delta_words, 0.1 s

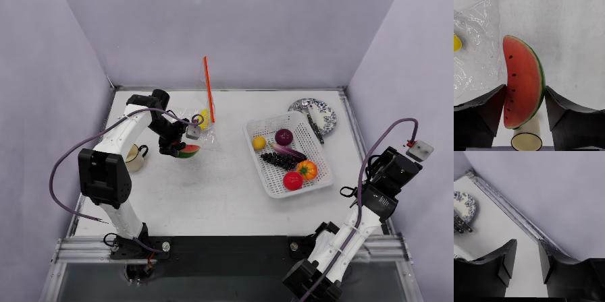R 492 698 361, 66 35 67, 71 0 -70, 34. L -188 795 500, 48 88 1, -4 3 -100, 63. Camera 944, -1 86 52, 100 1 0

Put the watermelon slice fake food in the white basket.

R tipaway 0 open 1 L right 38 up 14 near 34 tipaway 2 ccw 1 tipleft 1 close 41
